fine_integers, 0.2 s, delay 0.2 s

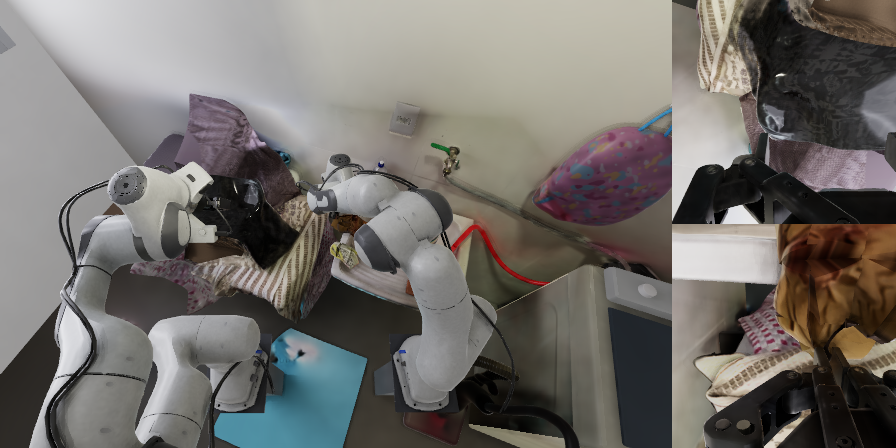R 551 -19 28, 1 1 -100, -94 35 0, 9. L 349 352 381, 46 -2 -89, 0 100 -2, 87. Camera -134 11 1106, 51 -2 -86, 0 -100 3
55146,-1914,2751,-17931,25704,27,872,34921,35244,38100,-71,26599,-314,8721

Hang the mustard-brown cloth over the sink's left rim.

55063,-1880,2764,-18043,25747,-7,4489,34921,35241,38100,-70,26598,-314,8729
